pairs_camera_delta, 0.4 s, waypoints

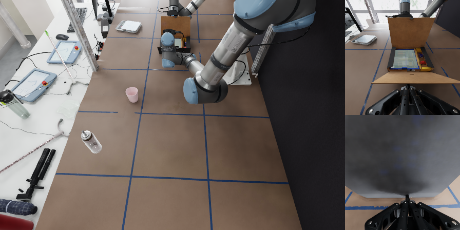R 1 -669 1663, -3 97 24, -100 -4 4, 0. L -16 -473 1440, 4 -13 99, 100 4 -4, 0. Camera 1020, -1 -57 -82

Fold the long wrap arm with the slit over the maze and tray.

R: position x=+0 y=+0 z=+0 rotation rx=+0.0 ry=-0.1 rz=+0.0 | L: position x=+0 y=-19 z=+17 rotation rx=-0.1 ry=+0.0 rz=-0.2 grip=-1
